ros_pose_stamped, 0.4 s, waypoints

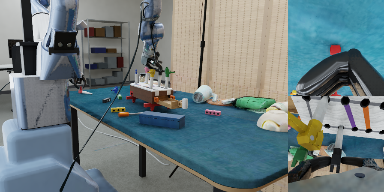R 469 -24 173, 60 -12 -79, 6 99 -10, 15, tips -5 99 111, -22 110 141, -25 79 89, -39 79 74, -58 82 68. L 280 558 35, 25 -52 -81, 90 43 0, 33, tips 4 94 123, 24 121 144, 24 77 86, 39 75 74, 56 75 66. Camera -234 -966 266, 54 82 -18, 84 -55 0
right_pose: {position: {x: 0.4688, y: -0.0237, z: 0.1732}, orientation: {x: 0.014, y: 0.947, z: -0.059, w: 0.316}}
right_gripper: {position: 0.0153}
right_thumb: {thumb_x: -0.0050, thumb_y: 0.0986, thumb_z: 0.1106}
right_index: {index_x: -0.0221, index_y: 0.1099, index_z: 0.1414}
right_middle: {middle_x: -0.0247, middle_y: 0.0790, middle_z: 0.0886}
right_ring: {ring_x: -0.0390, ring_y: 0.0791, ring_z: 0.0737}
right_little: {little_x: -0.0576, little_y: 0.0822, little_z: 0.0681}
left_pose: {position: {x: 0.2803, y: 0.5577, z: 0.0351}, orientation: {x: 0.507, y: 0.806, z: -0.163, w: 0.258}}
left_gripper: {position: 0.0327}
left_thumb: {thumb_x: 0.0037, thumb_y: 0.0940, thumb_z: 0.1231}
left_index: {index_x: 0.0239, index_y: 0.1207, index_z: 0.1445}
left_middle: {middle_x: 0.0242, middle_y: 0.0774, middle_z: 0.0864}
left_ring: {ring_x: 0.0395, ring_y: 0.0749, ring_z: 0.0743}
left_little: {little_x: 0.0562, little_y: 0.0752, little_z: 0.0658}

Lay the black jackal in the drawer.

right_pose: {position: {x: 0.4646, y: -0.0193, z: 0.1741}, orientation: {x: 0.008, y: 0.938, z: -0.079, w: 0.338}}
right_gripper: {position: 0.0000}
right_thumb: {thumb_x: -0.0051, thumb_y: 0.0985, thumb_z: 0.1108}
left_gripper: {position: 0.0389}
left_thumb: {thumb_x: 0.0036, thumb_y: 0.0944, thumb_z: 0.1225}
left_index: {index_x: 0.0239, index_y: 0.1206, index_z: 0.1445}
